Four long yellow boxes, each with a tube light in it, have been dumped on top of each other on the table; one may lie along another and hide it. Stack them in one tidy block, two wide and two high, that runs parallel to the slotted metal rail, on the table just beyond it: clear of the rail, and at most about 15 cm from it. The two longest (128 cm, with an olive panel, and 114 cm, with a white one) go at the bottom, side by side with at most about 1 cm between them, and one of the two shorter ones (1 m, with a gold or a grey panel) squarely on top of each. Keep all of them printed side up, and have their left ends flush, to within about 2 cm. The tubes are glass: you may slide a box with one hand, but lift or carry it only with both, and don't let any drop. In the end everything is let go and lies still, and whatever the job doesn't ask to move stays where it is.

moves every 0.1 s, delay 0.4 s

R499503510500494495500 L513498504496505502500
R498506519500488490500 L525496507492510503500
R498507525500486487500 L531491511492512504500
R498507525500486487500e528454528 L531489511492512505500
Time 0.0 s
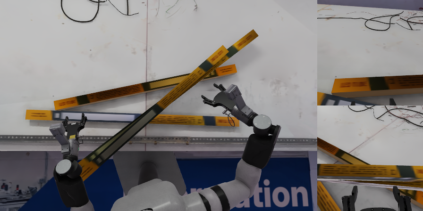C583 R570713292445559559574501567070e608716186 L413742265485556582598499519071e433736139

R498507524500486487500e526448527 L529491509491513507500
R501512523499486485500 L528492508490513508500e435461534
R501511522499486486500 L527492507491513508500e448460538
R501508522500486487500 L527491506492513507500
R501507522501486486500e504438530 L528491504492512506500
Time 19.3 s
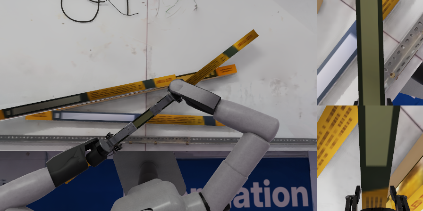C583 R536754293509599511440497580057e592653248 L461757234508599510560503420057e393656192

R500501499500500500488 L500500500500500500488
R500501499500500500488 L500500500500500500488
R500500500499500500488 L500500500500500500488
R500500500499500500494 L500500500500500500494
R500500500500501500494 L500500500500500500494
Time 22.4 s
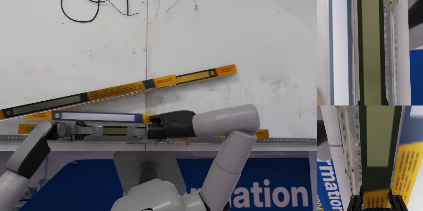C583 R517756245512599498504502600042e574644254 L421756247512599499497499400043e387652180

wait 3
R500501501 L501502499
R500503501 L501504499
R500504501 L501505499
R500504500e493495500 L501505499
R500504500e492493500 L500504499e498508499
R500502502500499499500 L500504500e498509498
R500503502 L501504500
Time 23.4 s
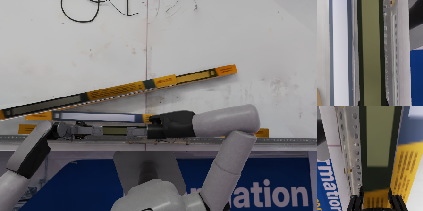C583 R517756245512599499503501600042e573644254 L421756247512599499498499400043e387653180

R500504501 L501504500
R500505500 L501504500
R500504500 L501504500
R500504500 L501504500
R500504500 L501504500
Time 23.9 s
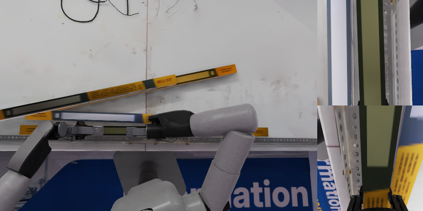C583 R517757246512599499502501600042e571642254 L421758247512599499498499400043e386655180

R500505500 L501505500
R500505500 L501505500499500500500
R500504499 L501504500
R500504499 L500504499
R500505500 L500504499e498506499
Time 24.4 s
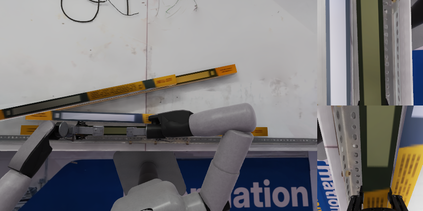C583 R517759246513599499502501600042e570643254 L421760247512599499498499400043e386656181

R500506500 L501505500
R500505500 L501505500
R500504499 L501504500
R500504500 L500503500
R500505500 L500504500
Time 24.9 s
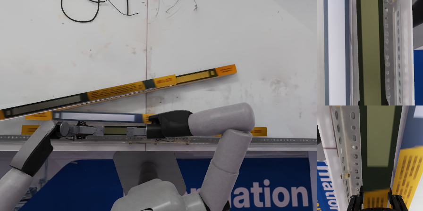C583 R517761246513599499502501600042e570644255 L421762247512599498498498400043e386657181

R500505500 L500504500
R500506499 L501505500
R500505499 L501504500
R500504499 L501504500
R500504500 L500504500
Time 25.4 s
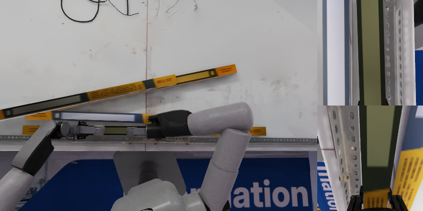C583 R517762246513599499502501600042e569645255 L421763247512599498498498400043e386658182

R500505500 L500505500
R500505499 L500505500
R500505499 L501505500
R500500500 L500500500
R500500500 L500500500
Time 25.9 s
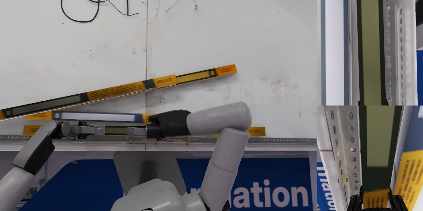C583 R517764246513599499502501600042e569646256 L421765247512599498498498400043e386659182

L500499500
hold
R500500500500500500528 L500499500500500500529
R500500500500500500528 L500500500500500500529
R500500500500500500520 L499500501501500500520
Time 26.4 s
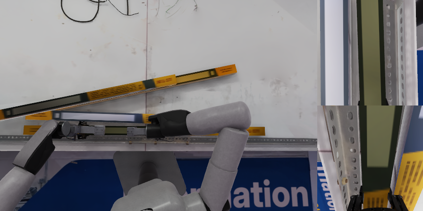C583 R517764246513599499502501600042e568647256 L421765247512599498498498400043e387659182

hold
hold
hold
hold
hold
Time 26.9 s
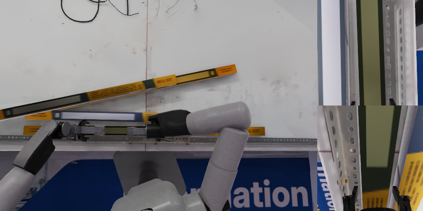C583 R517764246513599499502501600069e568647256 L421765247513599498498498400070e386659182

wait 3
R500496500503500500500 L500495501503500500500
R500492500507500500500 L499491501506500501500
R499493500512499500500 L499491501512500501500
R499495499515498500500 L500493501516500500500
R501498500509498500500e496505502 L501496501509499499500
R502500502e507511502 L501499503
R501502506 L501499512501501500500
R501501510499501499500 L501501515
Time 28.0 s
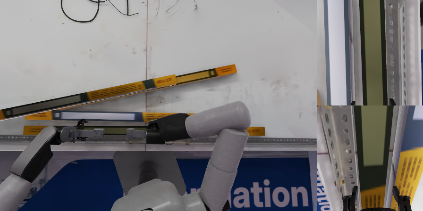C583 R516762247512599512503487599069e567645255 L420763248511599512498512401070e384658176

R501501511 L501501514
R500501510e507506501 L501501512
R501501507e507506500 L502501509e502506507
R501501504 L502501507e501506505
L502501503
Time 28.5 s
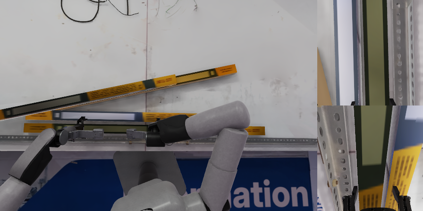C583 R516762251512598517502482598069e567646256 L420762253512598517498518402070e383659175

hold
R501498497 L501499498
R501496495 L501497496
R500497497 L501497497
L500498499
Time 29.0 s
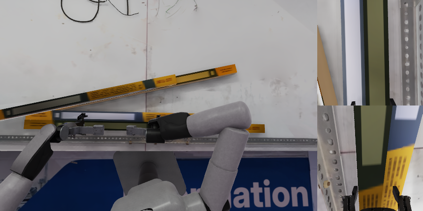C583 R516762254512598517502482598069e569648256 L420762256512598517498518402070e384660177

hold
hold
hold
hold
R500486499 L498486501
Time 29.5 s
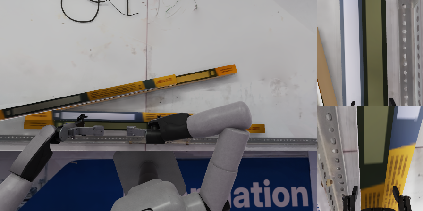C583 R516761253513598517502483598069e570647255 L420761255512598517498517402070e384660176

R500473499 L496473502501500501500
R490471512503499504500 L480469515506497506500
R483477523505498506500 L465473523509494509500
R475484535507496508500 L458481525508492509500
R469489543508494509500e500498499 L458489523506491508500
R467493544504494508500e494497500 L460493521502492506500
R468493545502493507500 L463494520498493505500
R467493547499494506500 L465494521495493504500e507503522
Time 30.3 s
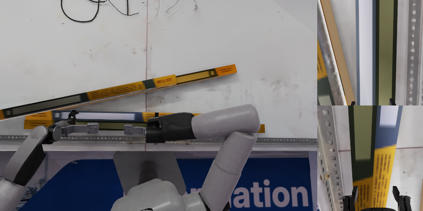C583 R512750259507597522500478598069e573642253 L411750261502597525501525403070e384656174

R467494546496494504500 L467495520494493503500e510504526
R468493548493493503500 L468496519492493501500
R468493548490493502500 L467496518490494501500
R472493545489495501500e466517508 L470496518490495501500
R475496540490496500500e465527510 L474497515490495501500
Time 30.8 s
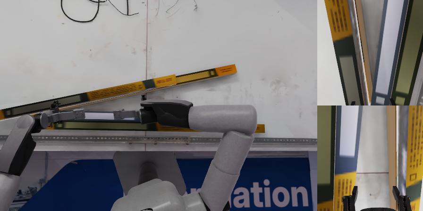C583 R495746281491596525490474596069e568642254 L392746271489597523511524404070e386655180

R484501521493499501500 L486499509495497501500
R493503507 L496502504
R499502499 L500503500
L500502499
hold
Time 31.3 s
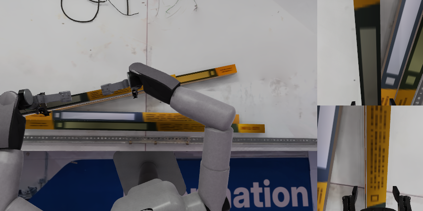C583 R481742301486599506480491598069e553645257 L378743279487599506519508402070e395657196

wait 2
R500511499500499500500 L500510499
R500520500 L500519499500499500500
R501523499 L500523499
R501522500 L500520499
R501518500e502518504 L500516500
R502515500e504517504 L500513500e505501506
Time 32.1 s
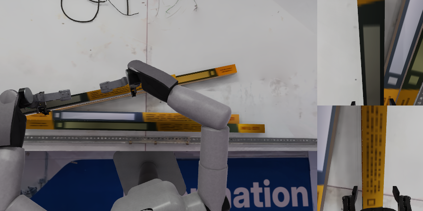C583 R480746302486599506480492598069e551648258 L377747279486599506520508402070e396659198

R501508498499500500494 L501507500500500500494e504498505
R501503500500500500494 L498501499499500502494
R501500501500500500488 L499498501500500501488
R501500501500500500488 L500498501500500500488
R501500501500500500488 L499498501500500500488
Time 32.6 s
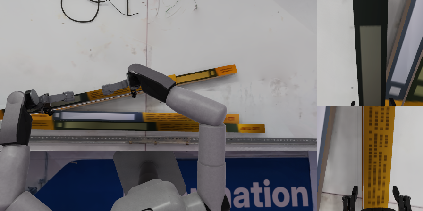C583 R480753302486599505479492597068e551654259 L377754279487599505521508403069e397662199

R501501501500500500488 L499498501501500500488
R501501501500500500488 L500499501501500500488
R501500500500500500488 L500499500500500500488
R501500500500500500488 L500499501500500500488
R501500500500500500488 L500499501500500500488
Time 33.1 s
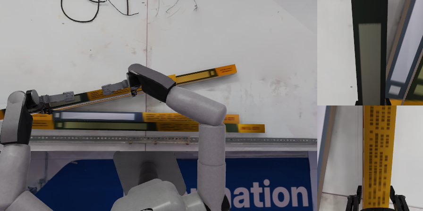C583 R480754302486599505479492597050e551655259 L377754279486599505521508403051e398662200

R500500500500500500488 L499500501500500500488
R500500500500500500494 L499500500500500500494
R500500500500500500494 L499500500500500500494
R500500500500500500494 L500500500500500500494
R500500500500500500504 L500500500500500500504
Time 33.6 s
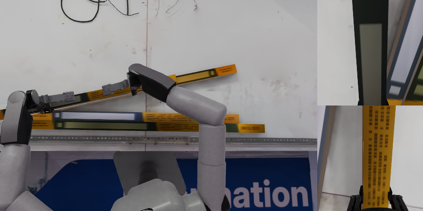C583 R480754302486599505479492597043e551655259 L377754279486599505521508402043e398661199

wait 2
R506494496 L505494498
R512488492500502500500 L510487497500501500500
R525487483499504500500 L522486495500503500500
R535490476499505500500 L532490493499505500500
R541493472499505500500 L537494491499506500500
R541494472499505500500e553501490 L538495490499506500500
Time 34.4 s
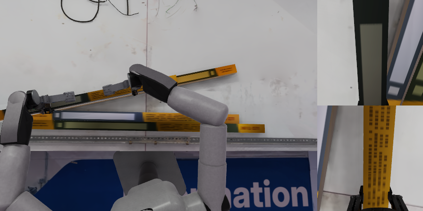C583 R482753301486599505479492597043e554654259 L379753279486599505520507402043e397660199

R541495471499505500500e552505487 L538495489499506500500
R540496470499505501500 L538495490499506500500
R541496470499505501500 L539496490499506500500
R541496471498506500500 L539496491500506500500e506486502
R541497471498506500500 L540497491499506500500e507487504
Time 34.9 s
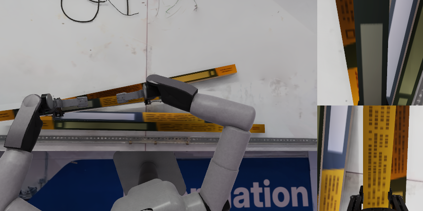C583 R499749288487599505487493599043e575651255 L395749274487599504513506401043e396654196

R540498471499505500500 L539497490499506501500
R538501472499505500500 L538501490499505500500
R536503474499505501500 L536504491499505500500
R522511483499504501500e524517479 L522511495499503500500
R510517492 L510518497
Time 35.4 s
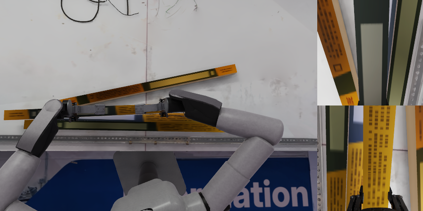C583 R522748271488599504497496600043e598654243 L416748268487599504503504400043e398650196

R503512497 L503514497
R501505498 L501506498
hold
hold
hold
